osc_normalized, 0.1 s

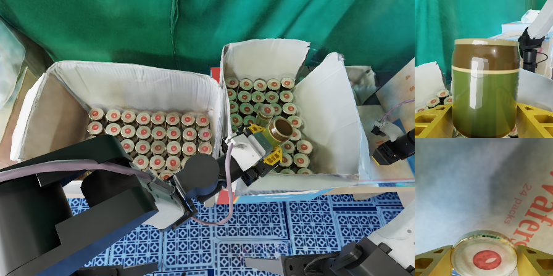R 315 -626 200, 1 0 -100, 37 -93 0, 48. L 259 -147 461, 52 -85 5, -85 -52 -6, 48. Camera 53 5 888, 46 -5 -89, -5 -100 3

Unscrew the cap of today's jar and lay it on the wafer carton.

[-0.001, 0.002, -0.017, 0.005, 0.007, -0.001, 0.93, 0.000, 0.000, 0.000, 0.000, 0.000, 0.000, 0.92]
